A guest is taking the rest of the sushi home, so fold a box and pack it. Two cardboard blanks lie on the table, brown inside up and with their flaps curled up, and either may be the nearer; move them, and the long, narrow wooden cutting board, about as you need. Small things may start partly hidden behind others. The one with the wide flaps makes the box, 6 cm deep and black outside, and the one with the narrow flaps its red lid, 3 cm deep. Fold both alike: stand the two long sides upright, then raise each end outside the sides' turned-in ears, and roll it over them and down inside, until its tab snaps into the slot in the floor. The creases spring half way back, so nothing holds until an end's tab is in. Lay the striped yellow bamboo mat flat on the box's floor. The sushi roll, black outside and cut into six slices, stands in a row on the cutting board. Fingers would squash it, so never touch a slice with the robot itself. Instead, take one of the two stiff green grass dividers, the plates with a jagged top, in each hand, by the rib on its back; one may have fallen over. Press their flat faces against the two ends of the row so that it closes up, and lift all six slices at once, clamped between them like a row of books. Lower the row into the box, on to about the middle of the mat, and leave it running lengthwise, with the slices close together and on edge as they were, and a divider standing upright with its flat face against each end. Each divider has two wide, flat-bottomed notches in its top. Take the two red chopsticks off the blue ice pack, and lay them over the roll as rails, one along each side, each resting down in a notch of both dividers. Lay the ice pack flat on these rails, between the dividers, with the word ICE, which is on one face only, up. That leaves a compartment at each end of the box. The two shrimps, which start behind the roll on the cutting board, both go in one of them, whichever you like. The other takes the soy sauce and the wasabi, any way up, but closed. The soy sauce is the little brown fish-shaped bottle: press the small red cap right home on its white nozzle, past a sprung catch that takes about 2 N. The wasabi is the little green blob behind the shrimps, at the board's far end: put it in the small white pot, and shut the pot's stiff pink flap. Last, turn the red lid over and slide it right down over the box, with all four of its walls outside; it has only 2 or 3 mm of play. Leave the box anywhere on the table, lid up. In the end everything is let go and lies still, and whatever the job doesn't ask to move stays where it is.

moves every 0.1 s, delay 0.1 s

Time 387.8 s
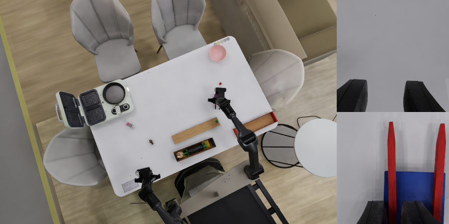C581 R583868334502593538600499496008 L463833207495593537599499516025

R499501498500500500495
R499501498499499500495
R499501498499500500495
R499501498499500500495
R499501498499500500509
R499501498
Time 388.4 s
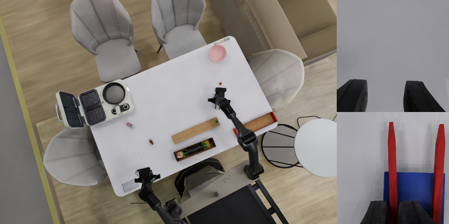C581 R583868334502593538600500496005 L463833207495593537599499516025

R499501498
R499501498
R499501498
R499501498
R500501498
R500501498
R499501498
R500501498
R500501498
R499501498
R500501498
R500493497
R500485497
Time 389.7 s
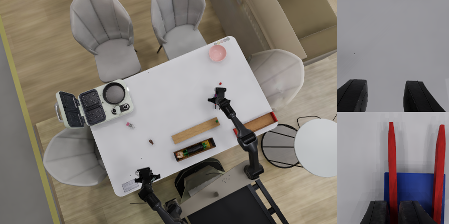C581 R583868334502593538600500496006 L463833207495593537599499516025

R497470492500497500500
R494456488501494500500
R492446485501491500500
R490443483501490500500
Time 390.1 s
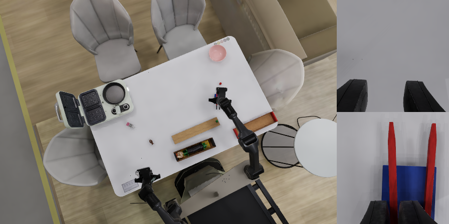C581 R583862332502593537600499497006 L463833207495593537599499516025

R487452477501487500500
R485464472501484500500
R482479467500480499500
R480491463499477499500
